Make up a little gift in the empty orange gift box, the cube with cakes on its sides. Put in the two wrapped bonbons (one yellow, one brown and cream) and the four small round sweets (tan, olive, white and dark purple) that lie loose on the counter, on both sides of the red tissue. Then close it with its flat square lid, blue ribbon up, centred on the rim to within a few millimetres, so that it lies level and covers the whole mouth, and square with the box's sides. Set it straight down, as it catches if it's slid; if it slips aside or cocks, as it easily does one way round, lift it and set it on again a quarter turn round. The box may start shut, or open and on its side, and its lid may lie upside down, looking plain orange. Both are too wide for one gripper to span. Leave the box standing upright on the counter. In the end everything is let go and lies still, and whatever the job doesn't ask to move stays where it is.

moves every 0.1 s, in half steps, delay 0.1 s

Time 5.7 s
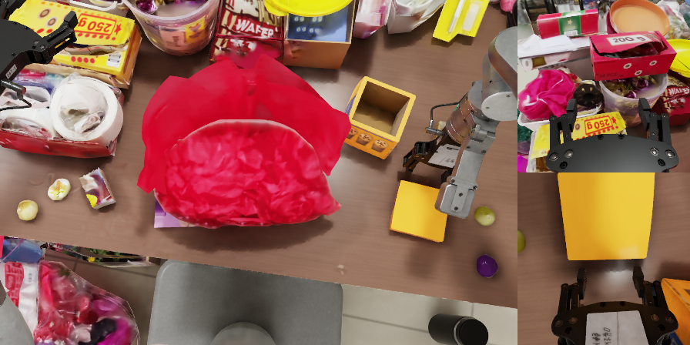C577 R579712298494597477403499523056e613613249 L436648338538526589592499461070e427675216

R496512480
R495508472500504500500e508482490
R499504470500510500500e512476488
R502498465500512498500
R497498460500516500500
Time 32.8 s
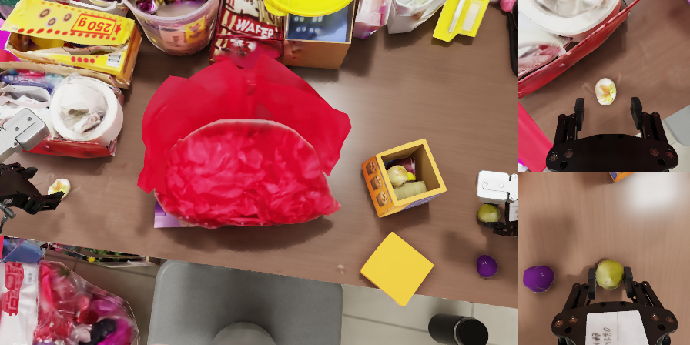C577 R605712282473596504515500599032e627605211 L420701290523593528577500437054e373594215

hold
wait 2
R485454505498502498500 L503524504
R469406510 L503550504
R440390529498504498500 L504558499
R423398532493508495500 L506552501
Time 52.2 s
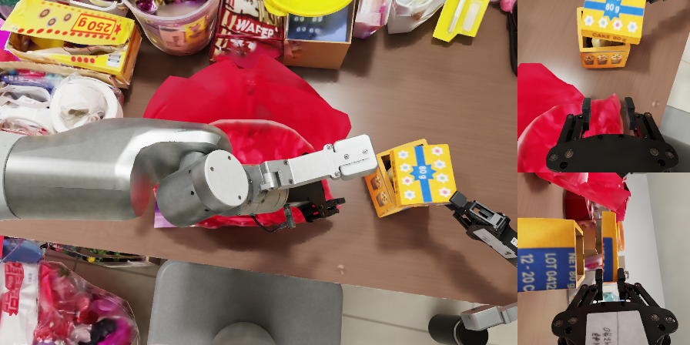C577 R577682283424500565500400499016e601652174 L533675285564575518527500404039e411631276

hold
hold
R498524500
R500546500
R500542500e528484519
R500528502e533476516
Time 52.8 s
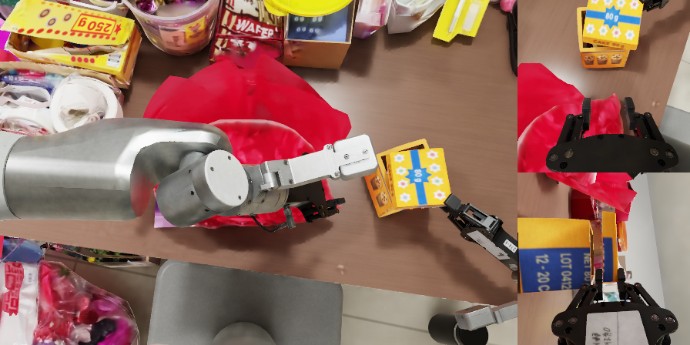C577 R577688283425499566500400499016e601653175 L533675285564575518527500404039e411631276

R500520498
R500512498
R502504502500500500524
R502502502498500498524e511490504
R500502500498500498520e511490504
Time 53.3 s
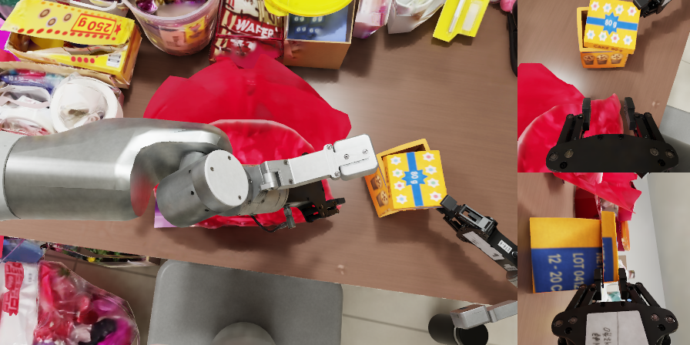C577 R577691283425500566500400500034e605650177 L533675285564575518527500404039e411631276

R498502498500498500505
hold
hold
hold
hold
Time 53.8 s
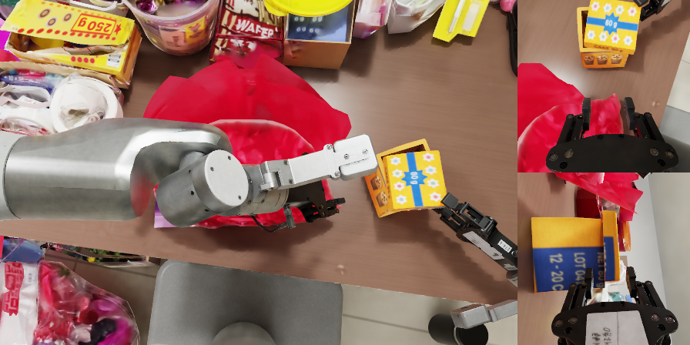C577 R577691283424500565500400500039e606649178 L533675285564575518527500404039e411631276

hold
hold
hold
R523498484
R545498465498500498500
R541502480470504491500
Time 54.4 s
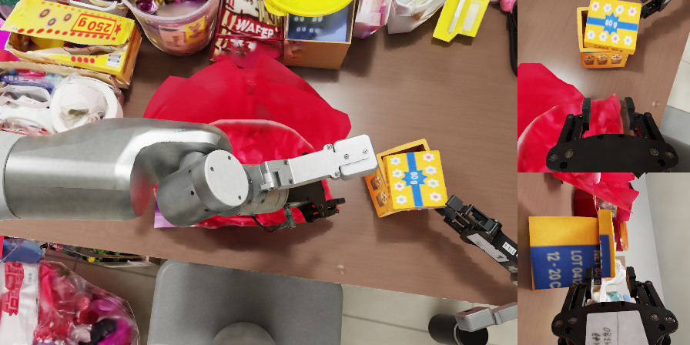C577 R581690280424499565500400500039e609644178 L533675285564575518527500404039e411630276

R527496503447506487500e545416480
R517480513443504488500e567380502 Le499482508
R510490510436502485500e576358527 Le499480508
R502492510432502484500e565358543
R494492509430502484500e548382550
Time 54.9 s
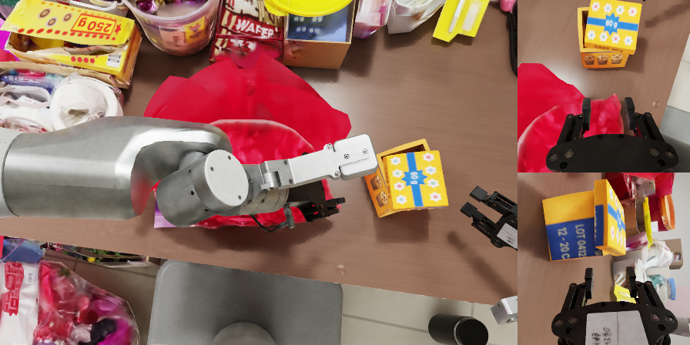C577 R588688284432538562493411546039e619625179 L533675285564575518527500404039e412629277

R486490511430500486500e532420551 L522504498500506498500
R484488511433500488500e522450555 L544508496502512498500
R487484517437502487500 L553512501502514498500
R486480521441504486500 L551514503502514498500
R484482521443504486500 L547520512502512500500
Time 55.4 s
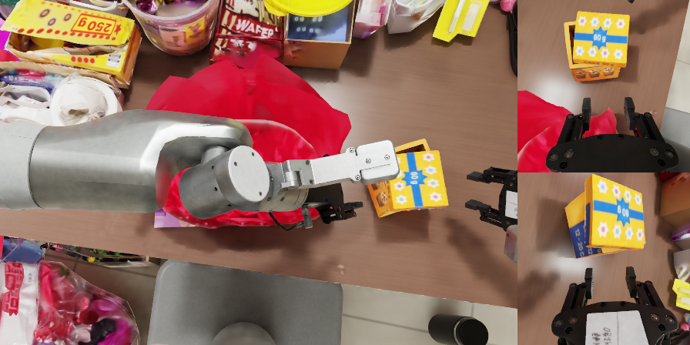C577 R586686288440574531490454588039e626607195 L542676284567573512517500402039e419629280

R486482523445502486500 L545524514500512502500
R489482526445502486500 L540528521499510504500
R491482526445504486500 L539528525499508504500
R495490519470502491500 L524518518
R500500510493500495500 L508506509
